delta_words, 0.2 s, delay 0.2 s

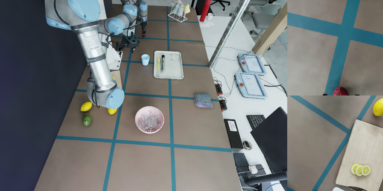R -120 700 850, -17 98 2, -88 -15 -44, 87. L 8 974 1517, 0 100 1, -13 -1 99, 47. Camera 1013, 1 82 57, 100 -1 0

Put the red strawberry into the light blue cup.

R right 0 tipaway 0 open 1 L down 9 away 1 tipaway 0 open 1
